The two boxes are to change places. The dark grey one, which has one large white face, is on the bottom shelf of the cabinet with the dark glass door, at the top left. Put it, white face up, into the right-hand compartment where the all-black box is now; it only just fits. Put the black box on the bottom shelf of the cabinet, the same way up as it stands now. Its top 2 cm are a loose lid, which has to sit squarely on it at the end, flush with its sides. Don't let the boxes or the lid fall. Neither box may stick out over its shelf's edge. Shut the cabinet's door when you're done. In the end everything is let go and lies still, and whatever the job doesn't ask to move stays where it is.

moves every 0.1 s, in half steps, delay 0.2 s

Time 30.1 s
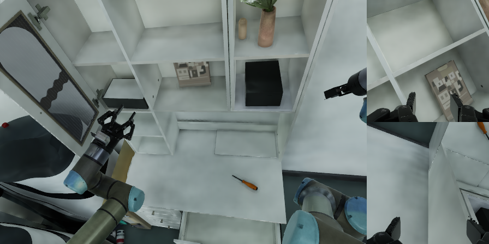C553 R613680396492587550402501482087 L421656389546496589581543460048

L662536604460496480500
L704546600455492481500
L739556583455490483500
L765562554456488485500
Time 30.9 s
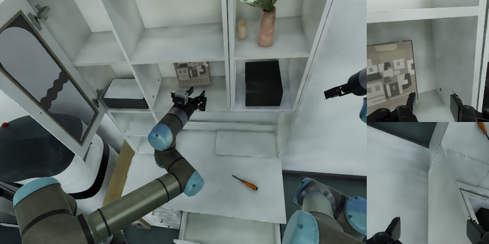C553 R613680396492587550402501482087 L498673412538531587591505459048

L695540423493490496500
L647528430497492497500
L590518452
L538508479
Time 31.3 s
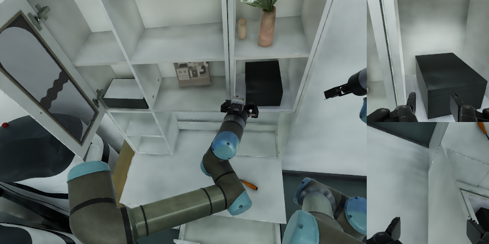C553 R613680396492587550402501482087 L536681399532536588594500466048

L507502496
hold
hold
hold
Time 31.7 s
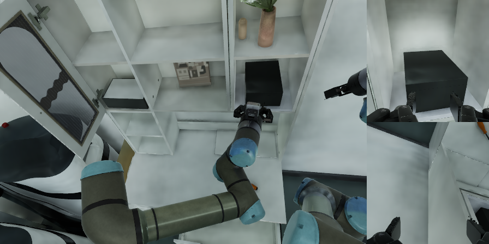C553 R613680396492587550402501482087 L540682397531536588594500467048

L505500505
L517496521
L536494546
L550492572500498498500
L561492596
L564494615499498498500
L563498629499498498500
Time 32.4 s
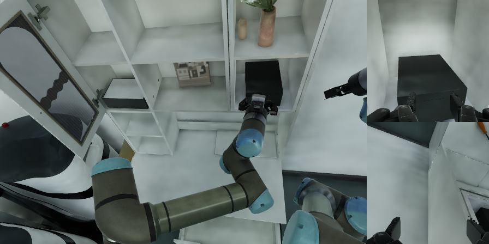C553 R613680396492587550402501482087 L549680408531535588594499467048

L554506639
L542512645501498496500
L529518647
L516522642503498497500
